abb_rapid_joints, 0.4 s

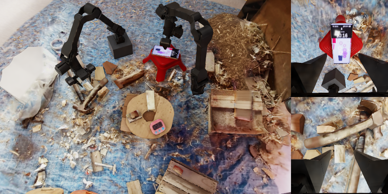R joints -60 124 78 -42 -20 -78, 389 -240 74, 2 35 -94, 99 -13 -2, 57. L joints -66 103 83 -70 0 136, -99 8 209, 0 0 -100, 90 44 0, 85. Camera 706 525 1141, -39 -33 -86, -65 76 0
T_ROB_R: MoveAbsJ [-59.7,124.2,78.4,-41.5,-20.2,-78.2], vmax, fine, tool0;
T_ROB_R: g_MoveTo 57.4;
T_ROB_L: MoveAbsJ [-65.8,102.8,82.7,-70.1,-0.2,136.4], vmax, fine, tool0;
T_ROB_L: g_MoveTo 85.4;

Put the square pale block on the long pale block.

T_ROB_R: MoveAbsJ [-64.4,123.6,74.4,-39.0,-22.3,-85.4], vmax, fine, tool0;
T_ROB_R: g_MoveTo 57.2;
T_ROB_L: g_MoveTo 86.0;
